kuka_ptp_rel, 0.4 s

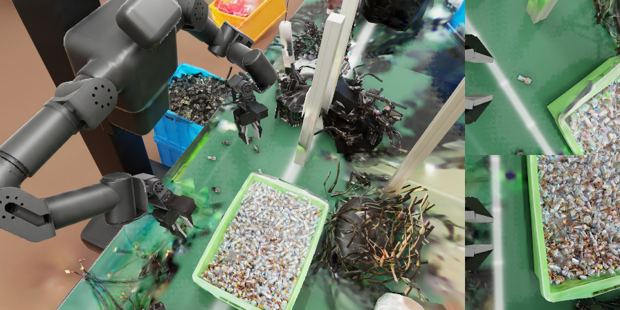R joints -30 -90 78 -145 -104 1 -55, 258 -269 133, 43 0 -90, -9 -99 -5, 29. L joints -10 43 -21 -128 105 84 64, 301 149 132, 31 -21 -92, -58 -81 -1, 42. Camera 592 -646 1133, -25 55 -79, 91 42 0

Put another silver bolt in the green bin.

R: GRIP(28.9)
L: PTP_REL {A1 -15.61, A2 -5.30, A3 -18.59, A4 13.97, A5 -3.06, A6 2.39, A7 1.68}
L: GRIP(40.1)
